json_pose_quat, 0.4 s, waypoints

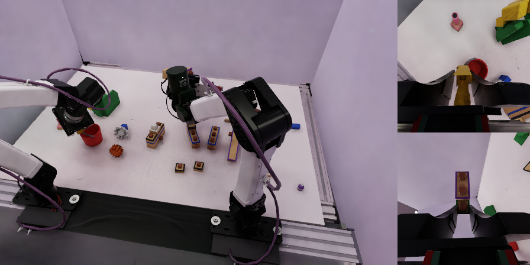R 397 -21 229, 97 14 -18, -19 8 -98, 31. L 232 305 84, 43 56 -71, 78 -62 -2, 40. Camera -346 -219 727, 70 11 -71, 15 -99 0
{"right": {"position": [0.397, -0.021, 0.229], "rotation": [0.507, -0.553, 0.531, -0.394], "gripper": 0.031}, "left": {"position": [0.232, 0.305, 0.084], "rotation": [0.176, -0.834, -0.398, -0.339], "gripper": 0.040}}

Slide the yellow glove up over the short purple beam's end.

{"right": {"rotation": [0.506, -0.554, 0.531, -0.394], "gripper": 0.020}, "left": {"position": [0.224, 0.287, 0.149], "rotation": [0.143, -0.815, -0.457, -0.325], "gripper": 0.041}}
